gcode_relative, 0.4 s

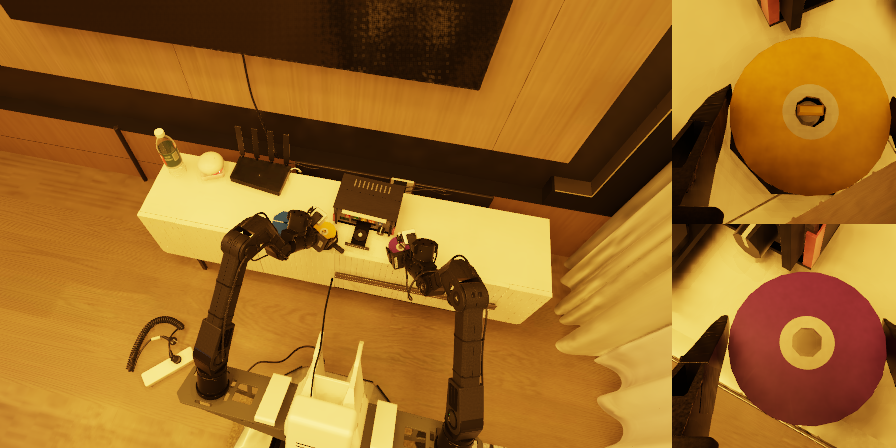R 483 -107 58, 72 40 -58, 48 -88 -1, 80. L 484 153 46, 69 -37 -63, -47 -88 0, 80. Camera -202 -51 1320, 49 12 -86, 24 -97 1

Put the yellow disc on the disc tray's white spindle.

T1 G91 G1 X-0.3 Y-3.5 Z-0.2 A0.1 B-0.3 C0.6 S39.3
T2 G91 G1 X0.2 Y-0.1 Z6.2 A0.0 B0.0 C0.0 S39.3
